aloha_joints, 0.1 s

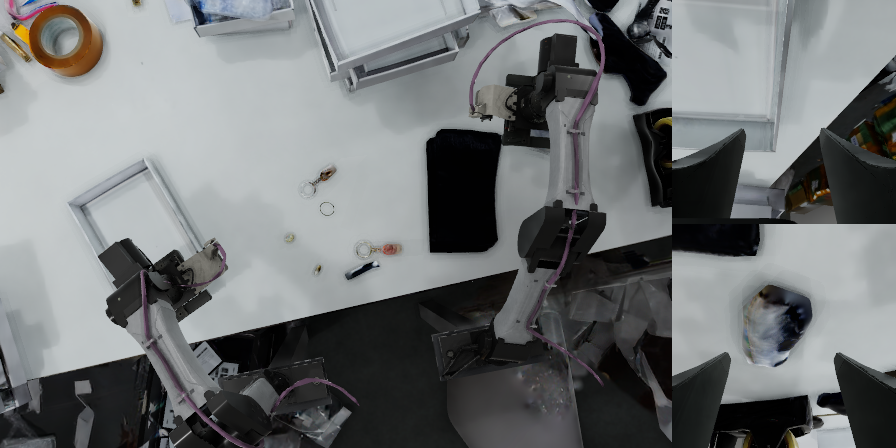R joints -17 137 127 -79 -1 -91, 436 -401 72, 1 1 -100, 96 -28 0, 87. L joints 29 92 69 -67 2 94, 232 391 97, 1 -3 -100, -91 -42 1, 63. Camera 256 51 1223, 5 -1 -100, -19 -98 0
[0.501, 1.610, 1.200, -1.167, 0.032, 1.639, 0.72, -0.297, 2.390, 2.212, -1.386, -0.013, -1.593, 1.00]

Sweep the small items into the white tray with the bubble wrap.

[0.507, 1.626, 1.173, -1.135, 0.012, 1.715, 0.72, -0.304, 2.398, 2.174, -1.345, -0.002, -1.611, 1.00]
